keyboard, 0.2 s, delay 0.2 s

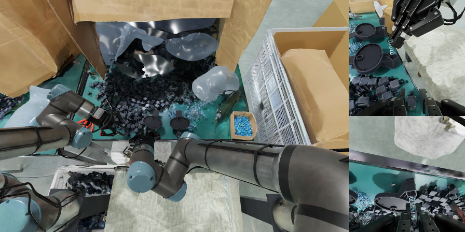R -160 664 228, -17 71 69, -97 0 -24, 11. L -275 697 242, 64 71 -29, -41 0 -91, 27. Camera 742, -4 91 42, 100 4 0

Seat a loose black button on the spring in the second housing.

R> f4 x10 L> f5
